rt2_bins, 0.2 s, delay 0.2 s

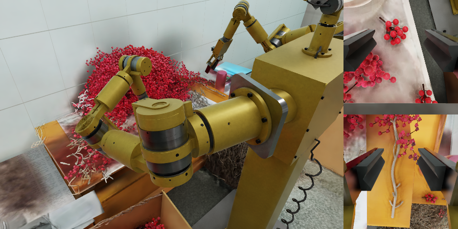R 592 -365 131, 38 0 -93, 8 -100 3, 45. L 418 169 53, -8 -30 -95, -95 31 -2, 64. Camera -253 667 767, 61 -52 -60, -65 -76 0

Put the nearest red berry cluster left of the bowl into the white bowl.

0 128 128 128 128 128 128 127 128 127 125 131 126 123 71
